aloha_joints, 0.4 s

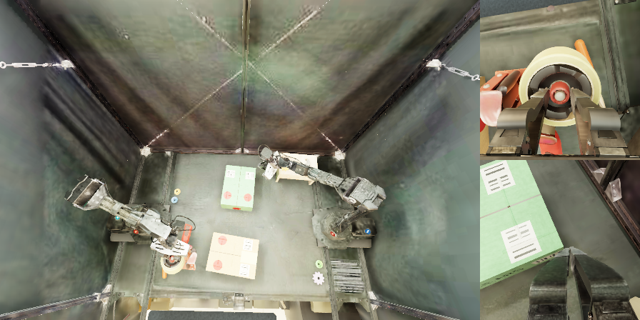R joints -44 4 30 47 18 -58, 296 -92 122, 31 63 -71, 90 -44 -1, 0. L joints -25 -24 48 -22 64 -96, -162 299 128, -32 9 -94, 17 98 3, 24. Camera -175 8 1137, 44 0 -90, 2 -100 1
[-0.430, -0.423, 0.837, -0.381, 1.110, -1.676, 0.43, -0.774, 0.075, 0.515, 0.823, 0.309, -1.006, 0.00]

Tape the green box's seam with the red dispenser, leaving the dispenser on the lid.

[-0.153, -0.446, 0.688, -0.399, 1.332, -1.467, 0.00, -0.774, 0.075, 0.515, 0.823, 0.309, -1.006, 0.00]
